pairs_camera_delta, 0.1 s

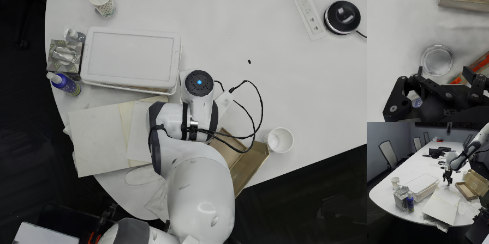R 30 -49 967, -2 13 99, -56 82 -11, 88. Camera 1011, 0 -12 -99

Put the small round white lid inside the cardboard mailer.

position x=+0 y=+0 z=+18 rotation rx=+0.3 ry=+0.7 rz=-0.2 grip=+1
